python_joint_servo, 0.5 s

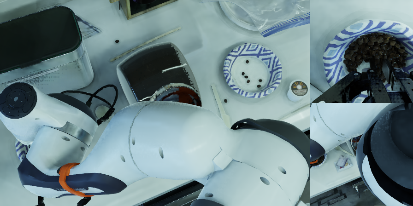R joints 27 33 28 -108 -22 140 0, 382 525 34, 2 6 -100, -92 39 0, 18. Camera 105 267 1118, 33 0 -94, -1 -100 0
arm.servo_j([0.478, 0.569, 0.486, -1.892, -0.379, 2.444, 0.000])
arm.gripper.move(0.018)

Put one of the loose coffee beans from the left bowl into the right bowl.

arm.servo_j([0.470, 0.564, 0.478, -1.936, -0.389, 2.503, 0.007])
arm.gripper.move(0.019)
